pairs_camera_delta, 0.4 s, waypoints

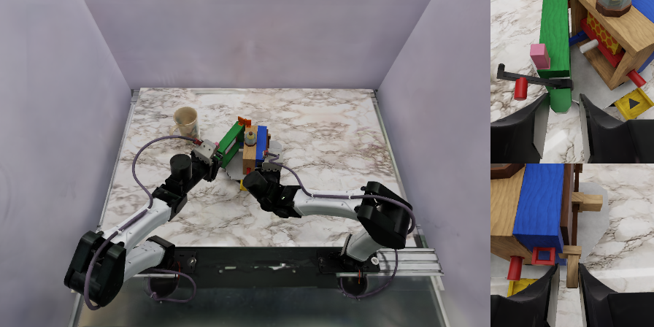R 74 27 953, 2 -62 78, 100 2 -1, 21. L -100 -12 932, 53 -57 63, 83 50 -25, 32. Camera 951, 1 -50 -87

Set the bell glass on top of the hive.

R: position x=+3 y=+8 z=-7 rotation rx=+1.0 ry=+1.8 rz=+3.0 grip=+1 | L: position x=+9 y=+13 z=-2 rotation rx=-0.5 ry=-4.0 rz=-9.2 grip=-1
